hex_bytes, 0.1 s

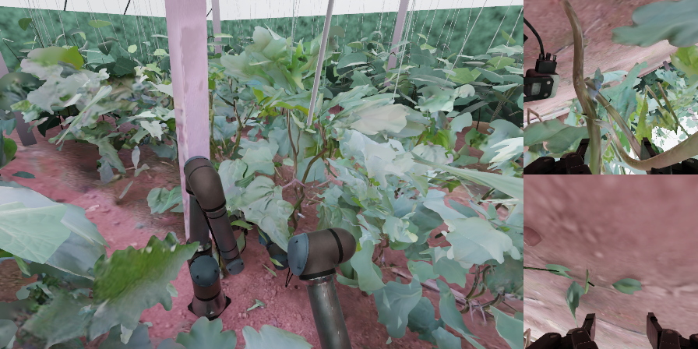R 237 1024 1087, 72 62 32, -59 30 75, 56. L 55 788 1134, 84 9 54, -45 -45 77, 56. Camera 1079, 0 45 89, 100 0 0

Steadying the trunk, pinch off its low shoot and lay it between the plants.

7EE8127C67BA8238AA5C27EE7E98147EE8087F15B3
